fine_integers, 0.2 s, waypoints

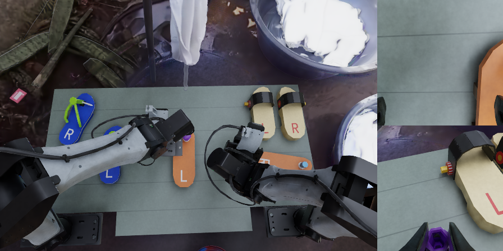R 256 -186 168, 83 -21 -52, -26 -97 -2, 18. L 235 75 162, 25 5 -97, -2 -100 -6, 97. Camera 55 3 883, 31 -3 -95, -3 -100 2
25571,-18628,16827,26186,-3632,14865,1790,23463,7537,16247,-30628,367,-3820,9743

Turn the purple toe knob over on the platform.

25600,-17523,19135,28770,-2425,13226,0,23461,7535,16244,-30629,371,-3802,9820
